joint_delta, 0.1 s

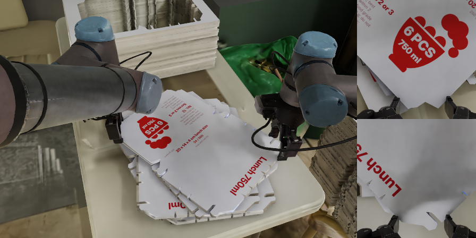R joints 86 -68 107 -128 -87 80, 572 -201 60, 0 4 -100, 99 12 0, 71. L joints 71 -65 101 -127 -92 -115, 607 219 66, 0 -4 -100, -99 -11 0, 69. Camera -6 37 734, 71 2 -71, 3 -100 0

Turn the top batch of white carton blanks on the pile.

R500466549481504590499 L505545428530494595501
